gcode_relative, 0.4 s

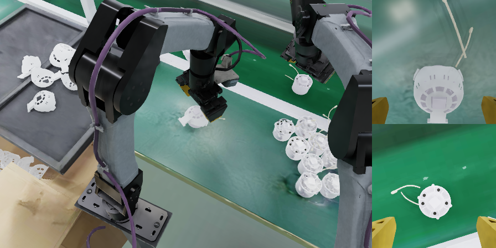R 512 -39 106, 47 -19 -86, -36 -93 1, 72. L 309 179 64, 1 0 -100, -51 -86 -1, 82. Camera -133 8 698, 49 24 -84, 43 -90 0

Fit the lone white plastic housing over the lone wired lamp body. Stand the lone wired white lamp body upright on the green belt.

T1 G91 G1 X0.0 Y0.0 Z0.0 A0.0 B0.0 C0.0 S72.3
T2 G91 G1 X-0.8 Y0.0 Z6.9 A0.3 B0.6 C0.0 S82.5
